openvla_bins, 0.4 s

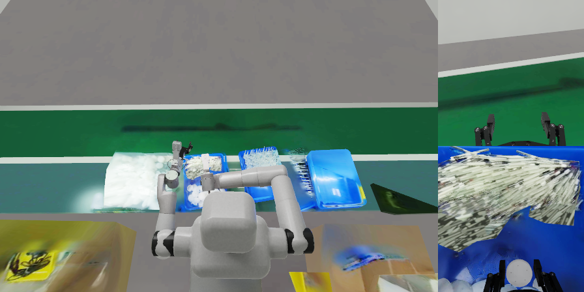R -60 204 1358, -3 13 99, 99 -11 4, 42. L -204 -15 1365, 11 -73 68, 99 12 -3, 70. Camera 1318, -1 -46 -89

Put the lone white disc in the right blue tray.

127 128 127 128 127 128 88 128 128 128 128 128 128 255
